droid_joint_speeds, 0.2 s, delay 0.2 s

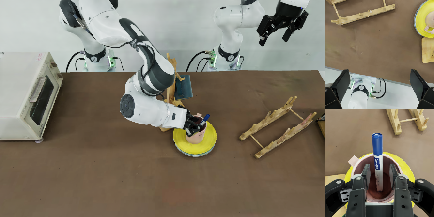R joints 21 39 11 -80 49 120 -102, 586 121 132, -23 72 -66, 95 30 0, 34. L joints -3 -18 -2 -104 -1 85 -17, 437 361 403, 0 0 -100, 25 -97 0, 87. Camera 1066 -35 892, -59 2 -81, 3 100 1

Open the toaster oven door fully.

[0.00, -0.03, 0.00, -0.02, 0.00, -0.01, 0.01, 0.61, 0.00, 0.00, 0.00, 0.00, 0.00, 0.00, 0.00, 0.01]
